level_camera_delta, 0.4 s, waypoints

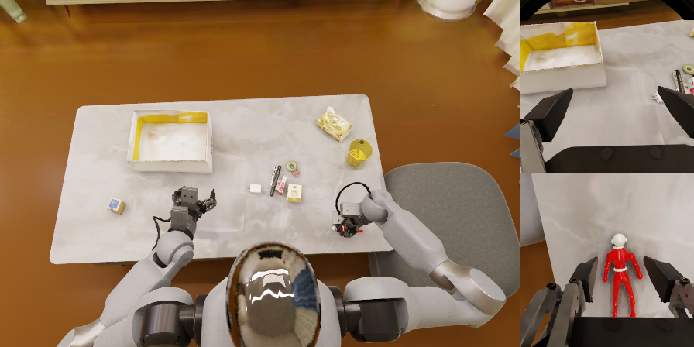R 306 1377 337, -19 98 1, 5 0 100, 56. L -210 1157 420, 9 56 82, 99 0 -12, 98. Camera 1398, 0 93 38, 100 0 0

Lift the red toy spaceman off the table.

R498511501500500500499
